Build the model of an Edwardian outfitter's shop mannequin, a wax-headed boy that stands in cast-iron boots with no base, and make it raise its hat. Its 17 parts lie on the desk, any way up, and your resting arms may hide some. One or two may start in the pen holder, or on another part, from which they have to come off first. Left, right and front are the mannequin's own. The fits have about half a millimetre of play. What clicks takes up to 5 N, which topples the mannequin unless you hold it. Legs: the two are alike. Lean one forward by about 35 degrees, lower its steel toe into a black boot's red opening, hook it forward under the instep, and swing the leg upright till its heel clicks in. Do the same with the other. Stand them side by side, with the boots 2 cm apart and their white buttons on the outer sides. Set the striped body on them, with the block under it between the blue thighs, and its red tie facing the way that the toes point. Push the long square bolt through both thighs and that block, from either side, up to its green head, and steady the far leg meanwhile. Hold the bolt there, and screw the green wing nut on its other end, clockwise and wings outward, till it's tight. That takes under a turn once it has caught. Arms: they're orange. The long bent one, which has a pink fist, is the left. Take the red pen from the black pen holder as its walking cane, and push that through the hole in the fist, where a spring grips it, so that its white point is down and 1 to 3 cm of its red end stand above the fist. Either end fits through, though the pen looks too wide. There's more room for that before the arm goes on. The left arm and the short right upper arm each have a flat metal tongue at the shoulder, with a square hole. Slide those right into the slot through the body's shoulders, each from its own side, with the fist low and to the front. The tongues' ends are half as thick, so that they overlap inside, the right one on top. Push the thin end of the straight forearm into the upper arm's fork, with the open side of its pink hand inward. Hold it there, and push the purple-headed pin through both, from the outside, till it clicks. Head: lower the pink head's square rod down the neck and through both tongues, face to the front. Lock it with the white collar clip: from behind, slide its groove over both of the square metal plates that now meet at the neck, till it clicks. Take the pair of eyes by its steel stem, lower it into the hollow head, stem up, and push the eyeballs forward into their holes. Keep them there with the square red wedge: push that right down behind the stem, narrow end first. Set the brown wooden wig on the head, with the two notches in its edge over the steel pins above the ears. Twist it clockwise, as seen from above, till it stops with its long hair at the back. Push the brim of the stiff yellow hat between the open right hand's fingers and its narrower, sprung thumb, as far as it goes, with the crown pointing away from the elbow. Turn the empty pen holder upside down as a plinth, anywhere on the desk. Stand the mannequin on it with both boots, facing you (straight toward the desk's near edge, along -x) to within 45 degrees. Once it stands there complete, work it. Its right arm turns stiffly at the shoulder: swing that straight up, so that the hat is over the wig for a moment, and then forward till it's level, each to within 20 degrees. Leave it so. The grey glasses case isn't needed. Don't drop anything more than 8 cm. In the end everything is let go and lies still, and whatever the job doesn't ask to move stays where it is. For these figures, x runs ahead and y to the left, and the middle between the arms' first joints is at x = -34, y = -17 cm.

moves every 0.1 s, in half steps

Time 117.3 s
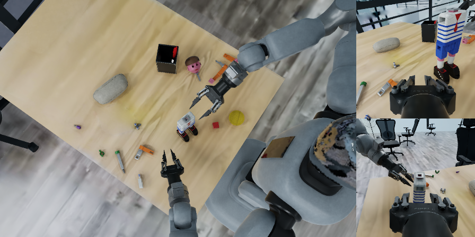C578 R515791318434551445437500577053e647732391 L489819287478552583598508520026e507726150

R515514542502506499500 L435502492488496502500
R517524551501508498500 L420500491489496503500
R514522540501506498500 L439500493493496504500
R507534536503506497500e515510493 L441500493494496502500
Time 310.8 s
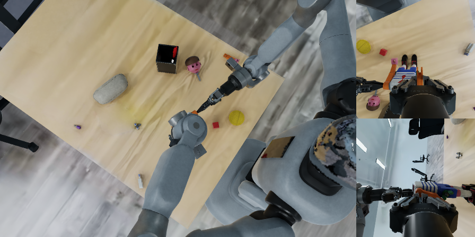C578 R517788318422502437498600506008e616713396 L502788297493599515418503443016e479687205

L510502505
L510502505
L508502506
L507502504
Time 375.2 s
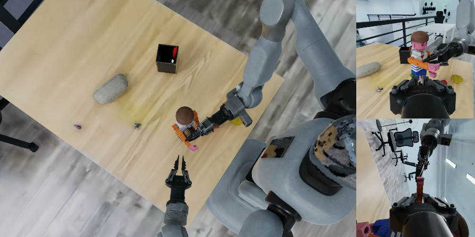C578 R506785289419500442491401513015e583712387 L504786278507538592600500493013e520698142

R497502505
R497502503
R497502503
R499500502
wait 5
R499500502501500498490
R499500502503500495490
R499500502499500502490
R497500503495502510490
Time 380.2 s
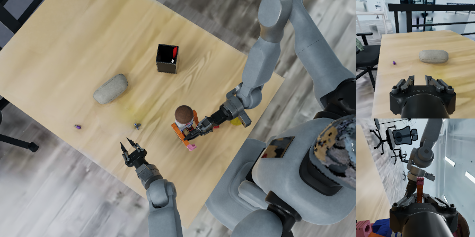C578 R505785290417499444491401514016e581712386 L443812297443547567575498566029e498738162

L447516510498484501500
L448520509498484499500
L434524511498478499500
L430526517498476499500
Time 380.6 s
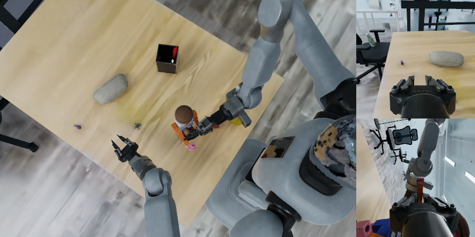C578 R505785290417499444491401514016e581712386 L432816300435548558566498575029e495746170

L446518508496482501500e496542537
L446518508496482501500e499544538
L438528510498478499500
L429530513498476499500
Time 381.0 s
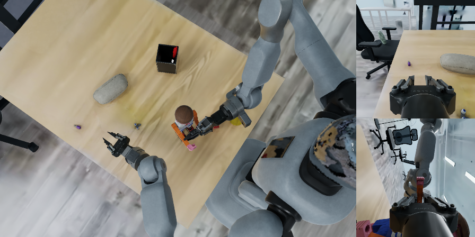C578 R505785290417499444491401514016e581712386 L421820304428549548555499584029e494755180

L445520504498482499500
L445520506498484499500
L438528510498480499500
L434530516498478501500e500542571
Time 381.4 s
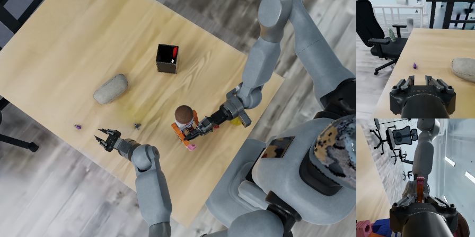C578 R505785290417499444491401514016e581712386 L410825307423550538544499590029e492761191

L447522505496484501500e505532551
L456524501498492499500
L461524501
L464520505
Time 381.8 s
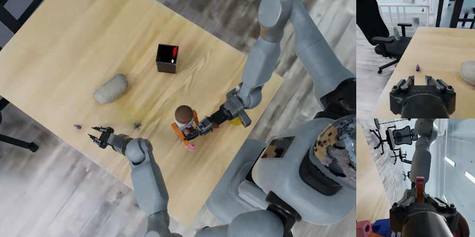C578 R505785290417499444491401514016e581712386 L403829309421551534540500592029e492765199

L470516503
L475514501
L481512499
L484508501
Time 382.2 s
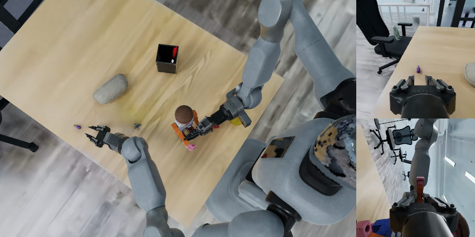C578 R505785290417499444491401514016e581712386 L399832310421551534540500592029e492766203

L485508500
L485506500
L488508502
L486506502
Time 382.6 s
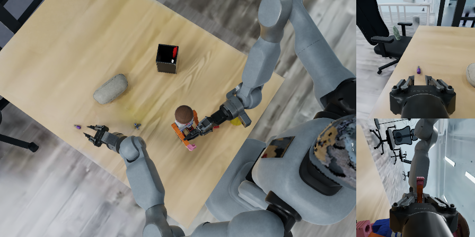C578 R505785290417499444491401514016e581712386 L397833311421551534540500592029e492766205

L492504500
L495500497
L497500497
L497500497
L497500497
L497500497
L497500497
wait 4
L485508507
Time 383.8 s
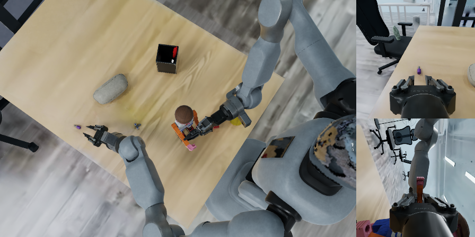C578 R505785290417499444491401514016e581712386 L395834311421551534539500592029e492766206

L474514512499498502500
L474516510
L481518506
L485510500
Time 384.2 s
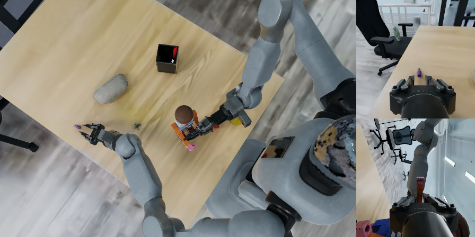C578 R505785290417499444491401514016e581712386 L391836313420551533538501592029e491767211

L490508501
L492506507
L492508507
L489506505
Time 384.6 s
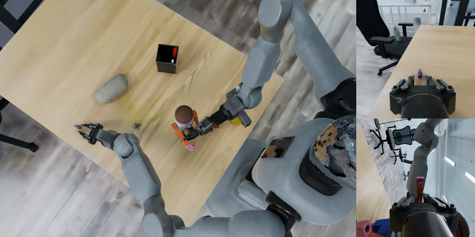C578 R505785290417499444491401514016e581712386 L389838314420551533538501592029e491767213

L489508505
L489508505
L495506504
hold
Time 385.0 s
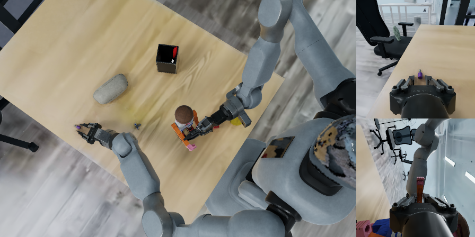C578 R505785290417499444491401514016e581712386 L387839315420551532538501592029e491767215

hold
hold
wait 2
L500500500500500500471
L500500500500500500471
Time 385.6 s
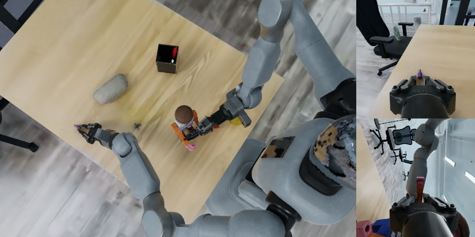C578 R505785290417499444491401514016e581712386 L387839315420551532538501592015e491767216

L500500500500500500482
L500500500500500500490
L500500500500500500490
L500500500500500500490
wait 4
L500482500
L500464500
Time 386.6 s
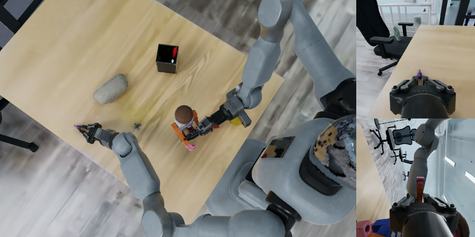C578 R505785290417499444491401514016e581712386 L387837315420551532538502592011e491766214

L516446497500512500490
L534438494501522502490
L555450488501532504490
L574466495501538502490
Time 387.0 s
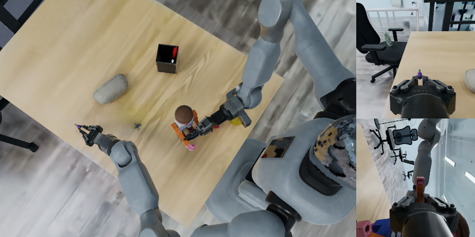C578 R505785290417499444491401514016e581712386 L394826313426549546553502585011e489761200

L550486493498524501490
L549482496499524502490e511488447
L565478493499534502490e513478431
L541486483500522500490
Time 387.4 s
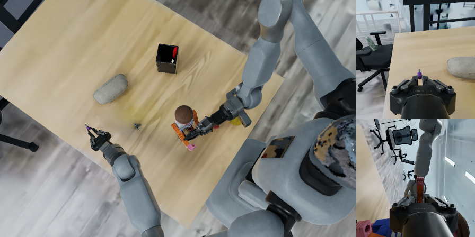C578 R505785290417499444491401514016e581712386 L404823310435548559569504573011e491756187

L543480489501524502490
L565476493501534502490
L538484482499522502490
L543482489499524502490
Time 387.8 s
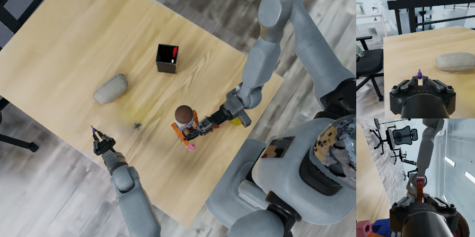C578 R505785290417499444491401514016e581712386 L413819309447547570581505559011e492750178

L564478491499534502490
L537482485499520502490
L540480488501522502490
L564474489501534502490
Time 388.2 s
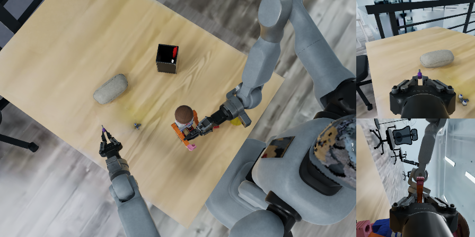C578 R505785290417499444491401514016e581712386 L424815306461547579591506541011e493745172

L535482483499522502490e513486473
L538480488501522502490e512490478
L561478488501532502490
L535482485499520502490
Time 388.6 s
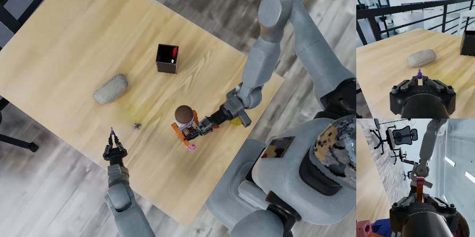C578 R505785290417499444491401514016e581712386 L433811303476547585597508523011e495741167

L536480487499522502490
L561474488501534502490
L535482485501520502490
L533484486499520502490
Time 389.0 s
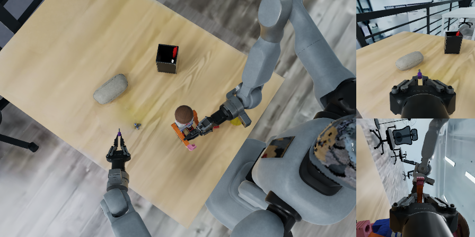C578 R505785290417499444491401514016e581712386 L443807301491546588599509505011e495737165

L557478483499532504490
L534480488501522504490
L534482488499522502490
L556478483499532502490
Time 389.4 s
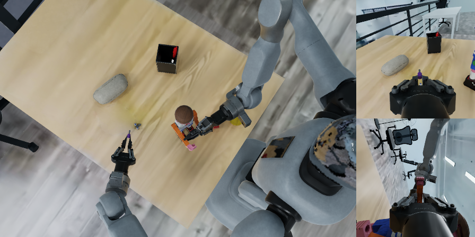C578 R505785290417499444491401514016e581712386 L453803299509547588598511484011e496735164

L534480488501522502490
L531482486499520502490e504506499
L551476483499532504490e502506499
L535480492502522501490
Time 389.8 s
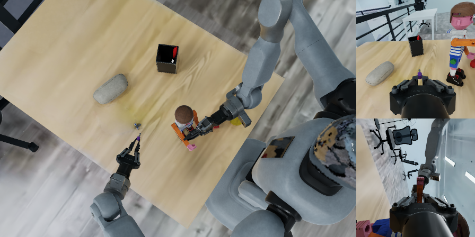C578 R505785290417499444491401514016e581712386 L462799295524547585593513466011e496735164

L535482492501520502490
L554476484499532504490
L537478491501522504490
L536478493501522502490
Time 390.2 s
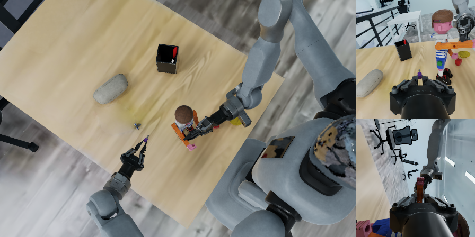C578 R505785290417499444491401514016e581712386 L471796293538548579585514450011e495735165

L556476485501532502490
L536480493501522502490
L536480489501522502490
L550476485501530504490
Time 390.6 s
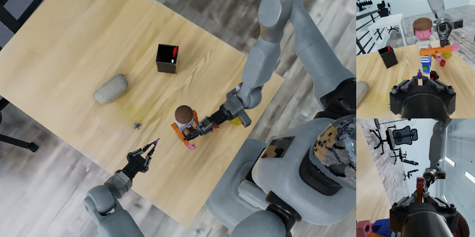C578 R505785290417499444491401514016e581712386 L481792290552549570574515434011e493736167

L538480493501522504490
L532482497501518502490
L538484493501520502490
L536484495501520502490
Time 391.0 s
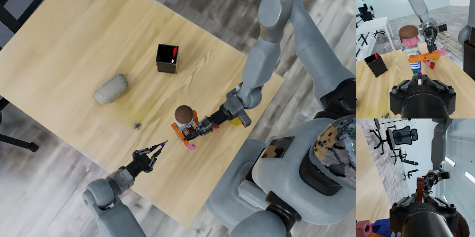C578 R505785290417499444491401514016e581712386 L488789288561550562563516424011e491736169

L530486495501516502490
L516490499501510502490
L514494504
L515496508
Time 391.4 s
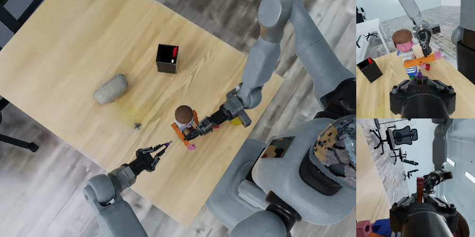C578 R505785290417499444491401514016e581712386 L491787288564550558558517420011e491736171

L517496507500502500490e494486502
L516498504e494484502
L513498502500502500490
L514498504
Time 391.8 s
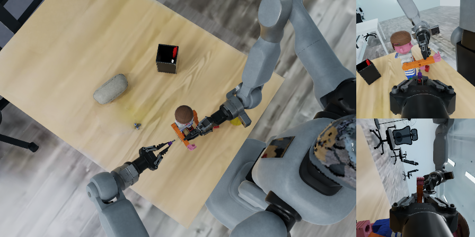C578 R505785290417499444491401514016e581712386 L494787289565550557557517420011e490735171

L512498505
L507498502
hold
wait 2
L507500504499502498490
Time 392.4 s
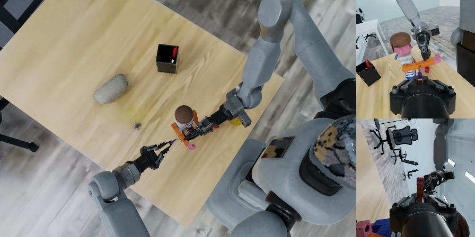C578 R505785290417499444491401514016e581712386 L495787289565550557557517419011e490735171

L513500509
L514500511
L513498509502502499490
L511500507
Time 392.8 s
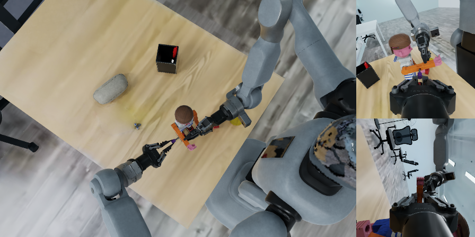C578 R505785290417499444491401514016e581712386 L497786291566549556556517419011e489735172

L511500507
L512500507e495486504
L512500507e494484502
L507500504
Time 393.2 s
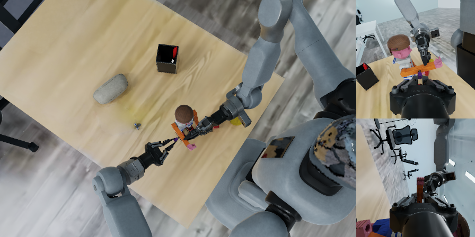C578 R505785291417499444491401514016e581712386 L499787292567549556556517419011e489734172

L502500499
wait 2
L505498503
L510498505
L510500505
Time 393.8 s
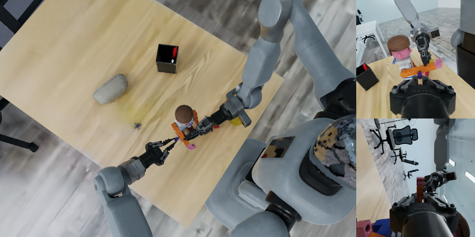C578 R505785291417499444491401514016e581712386 L500787293566549556556517419011e489733172

L511500507
L512500507
L511500507
L507500504
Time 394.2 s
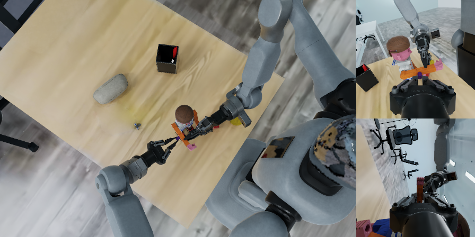C578 R505785291417499444491401514016e581712386 L501787293566549556556518419011e489733172

L505500503e495492504
L505500503e495492504
hold
L502498501
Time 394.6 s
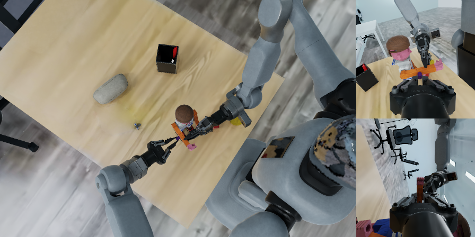C578 R505785291417500444491401514016e581712386 L501787294566550556556517419011e488732172

L502498501
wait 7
R500498500500500500521 L502500501499500498521
R500498500500500500521 L502500501499500498521
R500500500500500500518 L502500501500500500517
R500500500500500500505 L498502499501500502505
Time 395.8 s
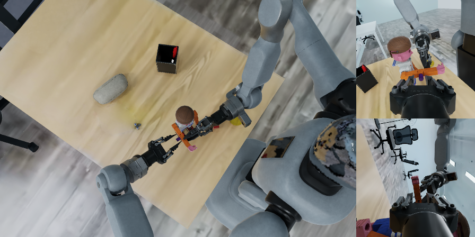C578 R505785291417500444491401514035e581712386 L502786294567549556556517419030e488732173

hold
hold
hold
R516500512 L487494491
R532500524 L478486484
